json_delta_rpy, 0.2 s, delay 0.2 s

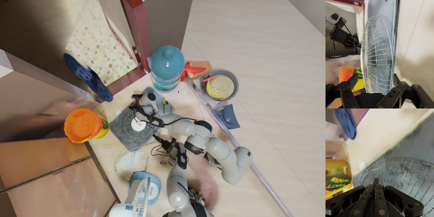R 867 -111 71, 39 45 -80, -52 -61 -60, 0. L 549 -41 67, 91 -1 -41, -41 0 -91, 87. Camera 528 -131 1191, 10 -14 -99, -81 -59 0

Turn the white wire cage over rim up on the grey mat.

{"right": {"position": {"x": 0.3, "y": -0.1, "z": 0.3}}, "left": {"position": {"x": 5.9, "y": 0.3, "z": -0.3}, "rotation": {"roll": -0.1, "pitch": 0.1, "yaw": -0.1}, "grip": 0.99}}
